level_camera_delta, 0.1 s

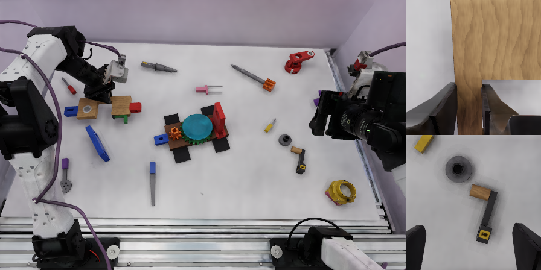R 323 486 288, 4 71 70, 100 0 -7, 62. L -292 637 462, 49 87 5, 9 0 -100, 18. Camera 704, 3 89 46, 100 -3 0

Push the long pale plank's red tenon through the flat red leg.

R493506501500500503501 L506497497500500500482
